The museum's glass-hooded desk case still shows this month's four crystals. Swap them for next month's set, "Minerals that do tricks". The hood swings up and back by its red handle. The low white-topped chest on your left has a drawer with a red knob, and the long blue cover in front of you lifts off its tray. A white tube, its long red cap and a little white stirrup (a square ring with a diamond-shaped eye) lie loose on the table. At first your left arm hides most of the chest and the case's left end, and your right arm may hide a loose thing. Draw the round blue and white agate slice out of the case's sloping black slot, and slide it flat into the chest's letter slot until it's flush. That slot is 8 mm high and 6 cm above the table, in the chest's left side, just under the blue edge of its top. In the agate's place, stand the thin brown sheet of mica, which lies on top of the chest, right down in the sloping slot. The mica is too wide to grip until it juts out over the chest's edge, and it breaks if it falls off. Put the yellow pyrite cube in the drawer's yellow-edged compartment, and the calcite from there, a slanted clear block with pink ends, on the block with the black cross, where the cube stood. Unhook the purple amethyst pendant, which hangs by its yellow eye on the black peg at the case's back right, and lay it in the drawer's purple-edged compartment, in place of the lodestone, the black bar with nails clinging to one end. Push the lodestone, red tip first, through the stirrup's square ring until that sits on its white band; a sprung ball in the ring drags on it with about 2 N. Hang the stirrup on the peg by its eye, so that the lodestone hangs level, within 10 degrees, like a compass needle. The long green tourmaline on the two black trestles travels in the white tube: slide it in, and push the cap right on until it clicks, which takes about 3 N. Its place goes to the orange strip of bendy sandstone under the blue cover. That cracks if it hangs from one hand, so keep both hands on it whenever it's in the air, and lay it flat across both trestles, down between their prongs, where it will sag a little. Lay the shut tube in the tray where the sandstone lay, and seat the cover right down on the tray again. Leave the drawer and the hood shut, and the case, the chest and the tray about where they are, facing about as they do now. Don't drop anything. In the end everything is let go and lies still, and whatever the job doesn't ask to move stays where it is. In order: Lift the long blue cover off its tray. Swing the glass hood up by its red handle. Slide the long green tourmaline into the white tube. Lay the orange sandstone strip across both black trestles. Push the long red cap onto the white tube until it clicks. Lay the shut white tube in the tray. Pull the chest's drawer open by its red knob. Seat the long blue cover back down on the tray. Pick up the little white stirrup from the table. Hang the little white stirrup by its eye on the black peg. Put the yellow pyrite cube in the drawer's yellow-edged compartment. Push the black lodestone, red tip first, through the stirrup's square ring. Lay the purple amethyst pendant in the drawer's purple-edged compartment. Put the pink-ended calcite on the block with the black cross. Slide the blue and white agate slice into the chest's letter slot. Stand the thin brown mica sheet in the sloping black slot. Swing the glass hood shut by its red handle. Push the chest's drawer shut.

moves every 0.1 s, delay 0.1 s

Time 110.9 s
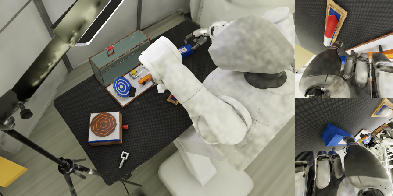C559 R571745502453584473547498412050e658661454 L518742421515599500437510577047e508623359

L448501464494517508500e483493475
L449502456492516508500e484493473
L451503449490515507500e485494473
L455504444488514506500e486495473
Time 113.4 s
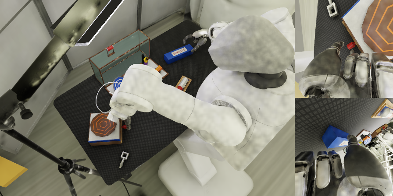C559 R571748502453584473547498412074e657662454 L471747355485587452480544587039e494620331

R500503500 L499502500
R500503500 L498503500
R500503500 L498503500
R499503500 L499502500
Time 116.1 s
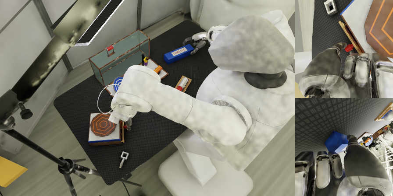C559 R571754502453584473547498412074e654665454 L473751355485587452480545587020e493622332

L514500501
L514500501
L513500502
L514500502
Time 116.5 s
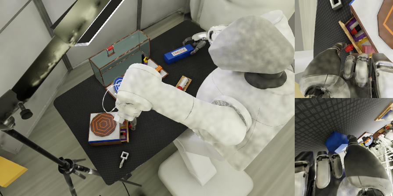C559 R571754502453584473547498412074e654665454 L479751356485586452480545587020e494621333

L515500502
L514500501
L514500501
L514500502
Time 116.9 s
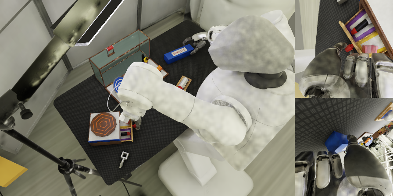C559 R571754502453584473547498412074e654665454 L484751356485587452480545587020e494621334

L513500502
L512500501
L509500501
L508500501
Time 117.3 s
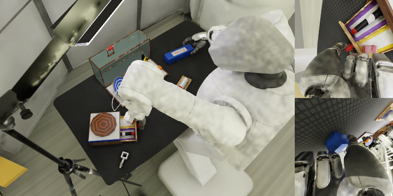C559 R571754502453584473547498412074e654665454 L489751357485587452480545587020e495620334

L509500501
L509500501
L508500501
L507500501
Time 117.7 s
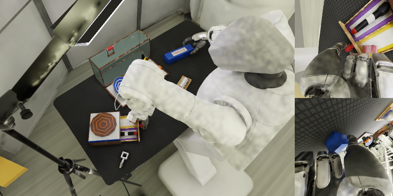C559 R571754502453584473547498412074e654665454 L493751357485587452480545587020e495620335

L506500501
L506500501
L505500501
L505500501
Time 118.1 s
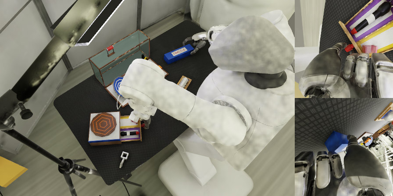C559 R571754502453584473547498412074e654665454 L495751357485587452480545587020e495620335

L505500501
L504500501
L504500501
L504500501
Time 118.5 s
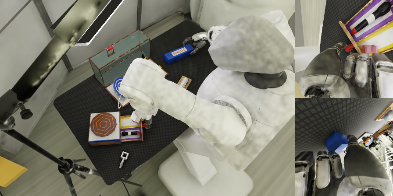C559 R571754502453584473547498412074e654665454 L497751357485587452480545587020e496620336

L504500501
L504500501
L504500501
L504500501
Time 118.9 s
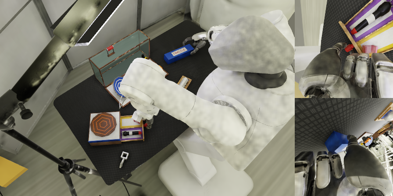C559 R571754502453584473547498412074e654665454 L498751357485586452480545587020e496620336

L504500501
L504500501
L503500500
hold
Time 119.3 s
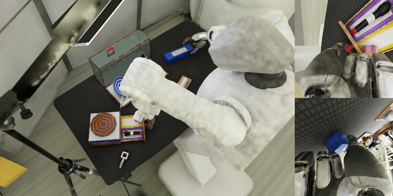C559 R571754502453584473547498412074e654665454 L500751358485586452480545587020e496620337

hold
hold
hold
R500500500500501500460 L501500501500500500525
R500500500500501500460 L501500500500500500525
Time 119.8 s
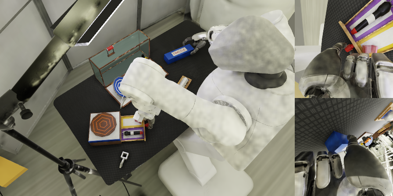C559 R571754502453584474547498412055e654665454 L500751358485587452480545587021e496620337

R500500500500500500460 L500500500500500500519
R500500500500500500460
R500500499500500500460
hold
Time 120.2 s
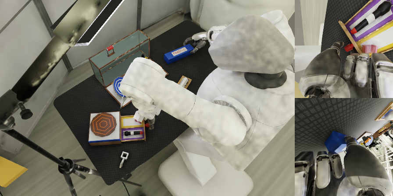C559 R571754502453584473547498412054e654665454 L500751358485587452480544587040e496620337

hold
R500494501 L500497500
R500488501 L500494500
R500486500 L500493500
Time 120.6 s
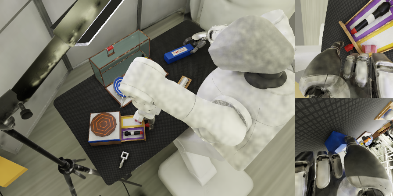C559 R571752502453584474547499412054e655664454 L500750358485587452480544587040e496619336

R500486500 L500494500
R500486500 L500494500
R501486500 L500494500
R501487500 L500494500
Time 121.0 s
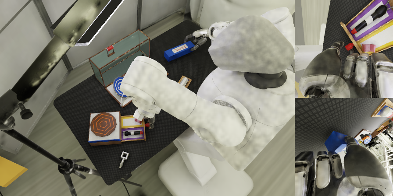C559 R571745502453584474547499412054e659660454 L500747358485587452480544587040e498615334

R495477487 L500484500
R490466473 L500474500
R489462469 L499469500
R489464469 L499467500
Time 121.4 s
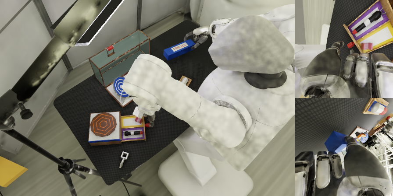C559 R568735494453584474547498412054e665656452 L500739358485586452480545587040e500610331

R489464468 L499463501
R489464468 L500461501
R494479483 L499478501
R499495497 L499495501
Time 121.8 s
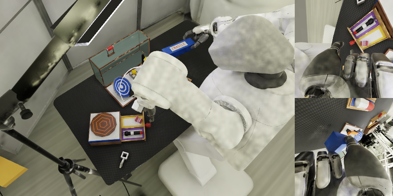C559 R564721482453584474547499412054e672652449 L500725358485587452480545587040e507599323

hold
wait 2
L501501501e498501499
L505504502501500498500e494506495
L510507505503500496500e488511490
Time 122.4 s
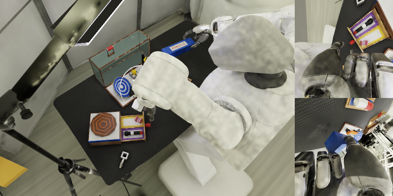C559 R563720481453584474547499412054e672652449 L501725358485587452480544587040e507600322

L514510508504501495500e483517486
L517511509505500494500e479524481
L518511511506499494500e478529476
L517511513507498494500e478535472
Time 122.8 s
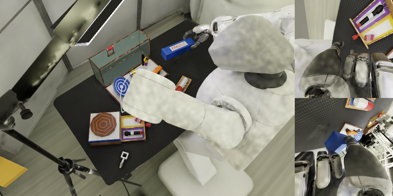C559 R563720481453584474547499412054e672652449 L507729362492591458483540590040e500608315

L515509514509496494500e480540467
L510507513510493495500e484543462
L503505511509491496500e490545459
L495504508509489498500e497546456
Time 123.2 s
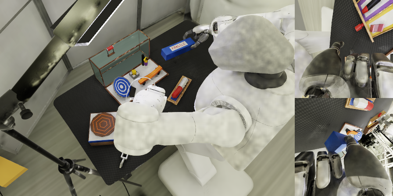C559 R563720481453584474547499412054e672652449 L512733368503596472478528593040e493627298

L486503503509486500500e505545453
L478502496508483501500e513543451
L471503487506481503500e521539452
L465504478503480505500e527534454
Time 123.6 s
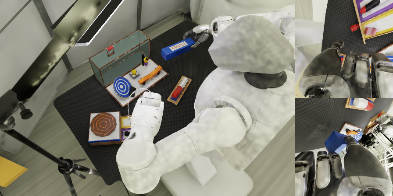C559 R563720481453584474547499412054e672652449 L503734367505599484455516588040e497645278

L462504468501479506500e533529456
L461504458499478506500e537523459
L462503453498479507500e539517464
L466503448496480507500e538512470
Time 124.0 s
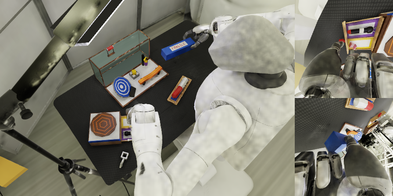C559 R563720481453584474547499412054e672652449 L489735353501599485432512572040e509655263

L472502447495481506500e536508475
L477500451494484506500e532505480
L483499458495487505500e526503485
L489499468496491504500e520501490
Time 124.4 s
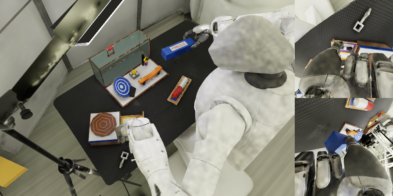C559 R563720481453584474547499412054e672652449 L477735332496597477415509552040e523658253

L494499481497495502500e511500495
L498500493e504500498
hold
hold
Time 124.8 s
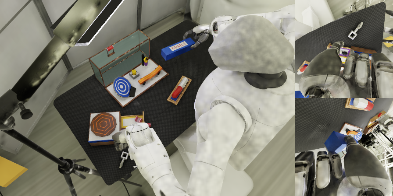C559 R563720481453584474547499412054e672652449 L475735325495596473411508546040e528658250

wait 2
L496510499502497501500e498501501
L490533493504492502500e493503504
L487548484505488503500e489504506
L490538483503490503500e491502505
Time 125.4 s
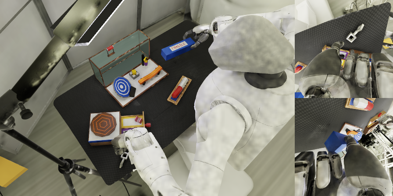C559 R563720481453584474547499412054e672652449 L472748321495597478407504536040e526659251

L496516492500496502500e495501503
L499502500
hold
hold
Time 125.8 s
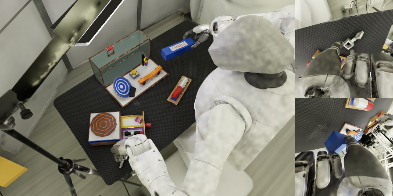C559 R563720481453584474547499412054e672652449 L471752319495597478405502532040e524659252

hold
R493513477500491499490e493502503
R484542422501471498490e478507510
R488559380499456499490e468512513
R500546397496463500490e473512510
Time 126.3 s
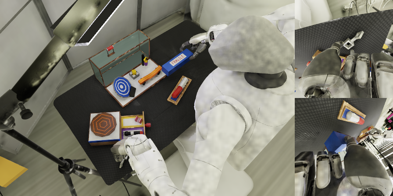C559 R559735451468585458577498436054e667654451 L471752319494597478405502532040e524659252

R503519455498484500490e488506504
R500502492
hold
hold
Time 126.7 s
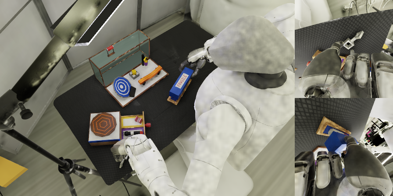C559 R560740439474584452585497448054e662656453 L471752319494597478405502532040e524659252

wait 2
R500502501
R500503501
R500504500499500501490
R500504499
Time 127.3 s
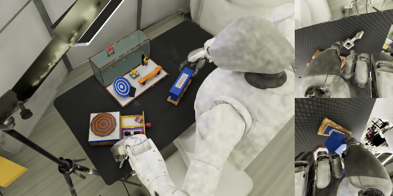C559 R560741440473584452585497447054e661656453 L471752319494597478405502532040e524659252

R500503499
R500503499
R500503499
R500504499
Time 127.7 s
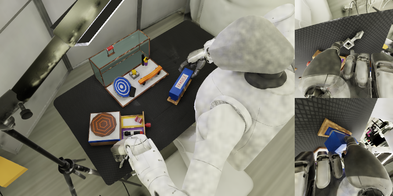C559 R560742440473584452585497447054e661657453 L471752319494597478405502532040e524659252

R500503499
R500502499
R500503500
R500504500
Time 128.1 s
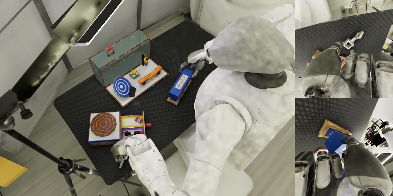C559 R560743440473584452585497447054e660658454 L471752319494597478405502532040e524659252

R500503499
R500503499
R500504500
R500504499
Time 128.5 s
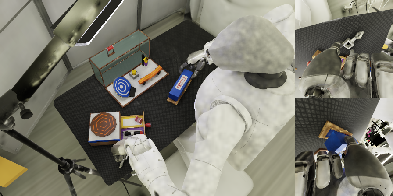C559 R560745440473584452585497447054e659658454 L471752319494597478405502532040e524659252

R500503499
R500503500
R500504499
R500504499
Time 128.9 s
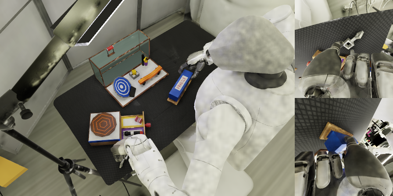C559 R560746440473584452585497447054e659659454 L471752319494597478405502532040e524659252

R500503500
R500503499
R500504499
R500504500
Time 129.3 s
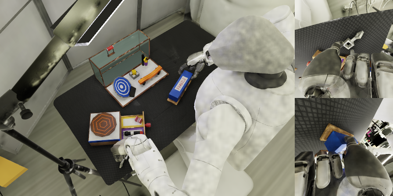C559 R560748440473584452585497447054e658659454 L471752319494597478405502532040e524659252

R500503499
R500503499
R500504500
R500504499
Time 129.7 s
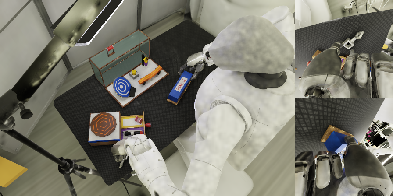C559 R560749440473584452585497447054e657660454 L471752319494597478405502532040e524659252

R500503499
R500503500
R500504500
R500504499
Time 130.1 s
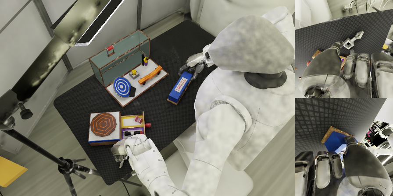C559 R560751440473583452585497447054e656661454 L471752319494597478405502532040e524659252

R500503499
R500503500
R500502500
R500500500
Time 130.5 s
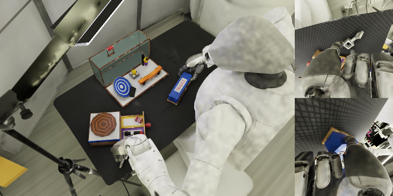C559 R560752440473583452585497447054e656661454 L471752319494597478405502532040e524659252

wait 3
L500502500
L500504500
L500504500
L500503500
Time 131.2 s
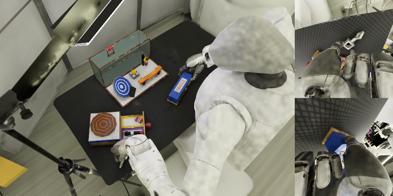C559 R560752440473583452585497447054e656661454 L471753319494597478405502533040e523659253

L499503500e493494503
L499504500e492493504
L500504500
L501504500
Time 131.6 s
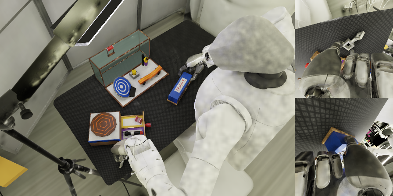C559 R560752440473583452585497447054e656661454 L471754319494597478405502533040e521658254

L500504500
L500504500
L500503500
L500503500
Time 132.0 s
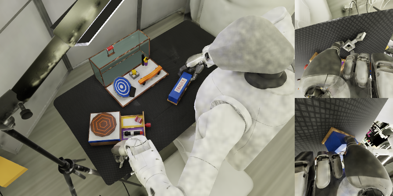C559 R560752440473583452585497447054e656661454 L471756319494597478405502533040e520658255

L500504500
L500504500
hold
hold
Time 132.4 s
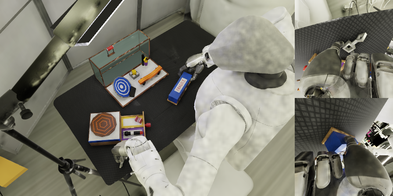C559 R560752440473583452585497447054e656661454 L471757319494597478405502533040e519658255

hold
hold
R500500500500500500516 L500500500500501499460
R500500500500500500516 L500500500500501499460
R500500500500500500515 L500500500500500500472
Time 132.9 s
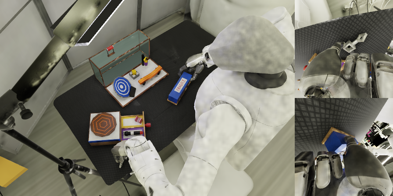C559 R560752440473583452585497447059e656661454 L471757319495597478406502533031e519658255

L500500500500500500472
L500500500500500500472
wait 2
R499482500 L500488500
R499465499 L500476500
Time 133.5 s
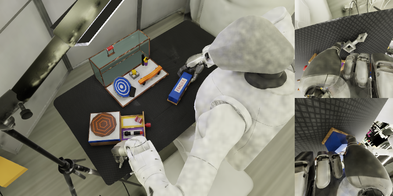C559 R560750439473583452585497448066e657661454 L471756319495597478406502533031e520658255

R498459494493503498500 L501469503500502496490
R496458487486505495500 L502465506499504491490
R495458485484505494500 L502462509499504489490
R494458484484506494500 L502460511499505488490e494490502
